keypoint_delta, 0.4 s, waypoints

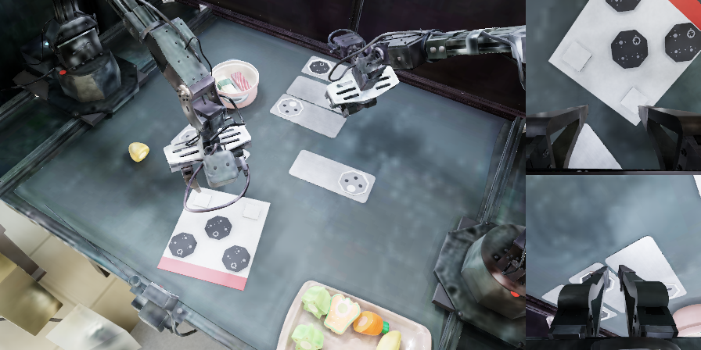R 186 639 645, -12 94 31, -92 1 -39, 10. L -92 636 451, 5 99 -14, -92 -1 -39, 57. Camera 683, 0 81 59, 100 0 0

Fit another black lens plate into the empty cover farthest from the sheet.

R499516491449487512465487502 L458503387476503555497503489
